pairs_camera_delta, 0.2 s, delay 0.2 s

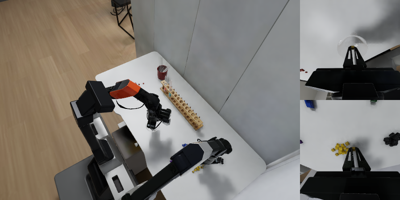R 299 354 968, 2 58 82, 100 -5 1, 7. L 17 160 1089, 1 57 82, -23 80 -55, 7. Camera 1025, -1 -57 -82

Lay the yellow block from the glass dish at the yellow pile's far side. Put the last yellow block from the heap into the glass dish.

R: position x=-2 y=+7 z=+11 rotation rx=-0.3 ry=-0.4 rz=+0.3 grip=-5 | L: position x=-2 y=+11 z=+17 rotation rx=+0.2 ry=-0.6 rz=+0.0 grip=-6
